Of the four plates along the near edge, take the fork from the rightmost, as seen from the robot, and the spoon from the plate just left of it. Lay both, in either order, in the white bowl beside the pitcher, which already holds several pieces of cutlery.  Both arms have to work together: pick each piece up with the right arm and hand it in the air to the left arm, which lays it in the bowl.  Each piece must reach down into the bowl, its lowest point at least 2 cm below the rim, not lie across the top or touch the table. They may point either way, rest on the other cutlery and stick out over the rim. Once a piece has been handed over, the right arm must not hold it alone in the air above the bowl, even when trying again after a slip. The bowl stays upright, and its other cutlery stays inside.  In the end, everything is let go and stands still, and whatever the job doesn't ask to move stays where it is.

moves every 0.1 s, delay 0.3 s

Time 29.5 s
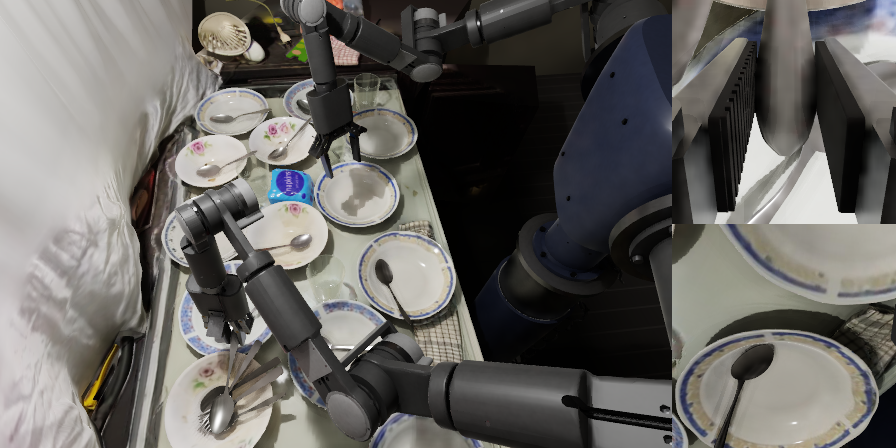C555 R503665404518596478578499562072e549626452 L448692315498599487401500513026e506634275

hold
hold
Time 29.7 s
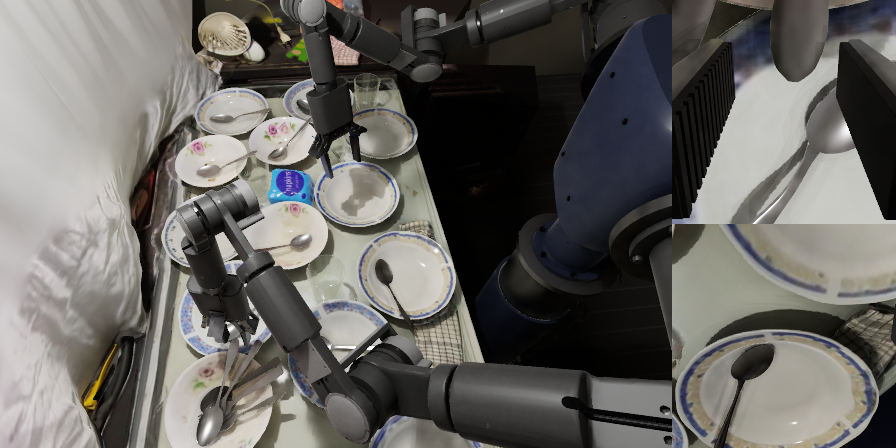C555 R503665404518596478578499562072e549626452 L448692314499599487401501513036e506634275

hold
L500494500
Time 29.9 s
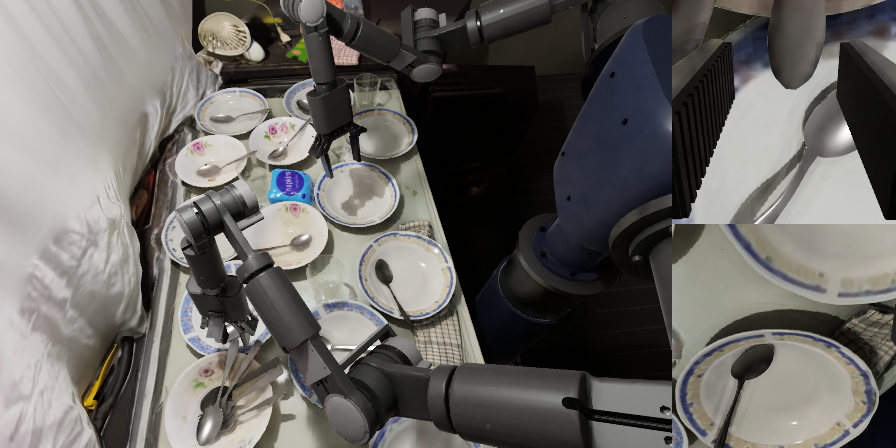C555 R503665404518596478578499562072e549626452 L448692314499599487401500513037e506634274

L500488500
L500470504
L500455507
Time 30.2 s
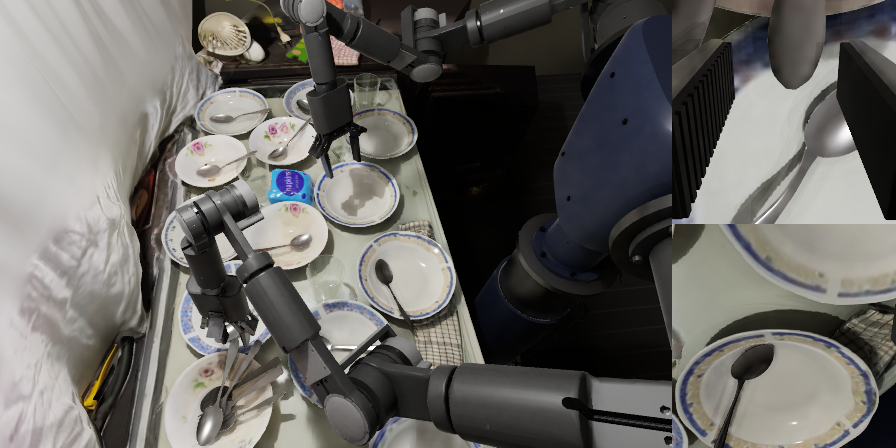C555 R503665404518596478578499562072e549626452 L448692314498599487401500513037e506634274

L501458520
L503466532
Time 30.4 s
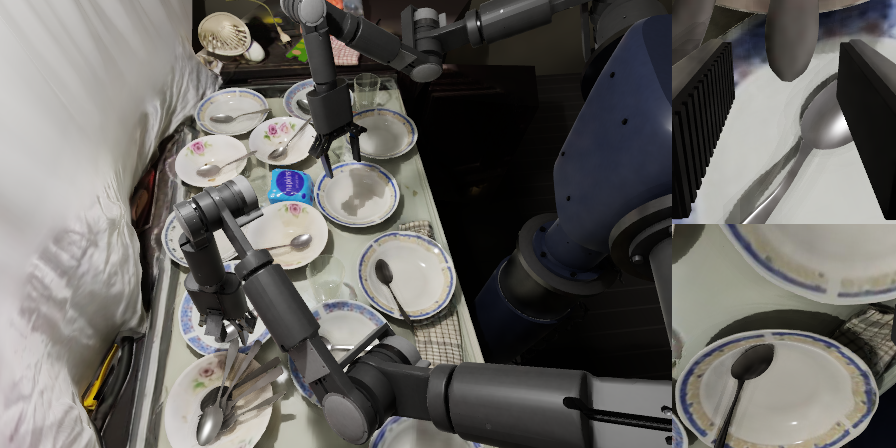C555 R503665404518596478578499562072e549626452 L448688314498599487401500513037e505632275

L502480524
L501493512
